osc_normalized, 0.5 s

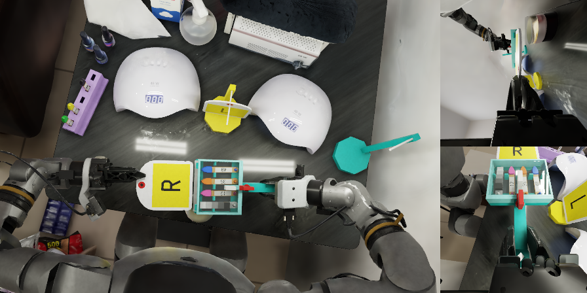R 192 -144 97, -2 71 -70, 98 15 11, 18. L 173 112 103, 15 -99 -1, 13 3 -99, 3. Camera 146 30 859, 15 -9 -99, 17 -98 11

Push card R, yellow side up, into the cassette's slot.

[0.000, 0.000, 0.000, 0.000, 0.000, 0.000, 1.00, 0.001, -0.055, -0.020, 0.000, 0.000, 0.000, 1.00]
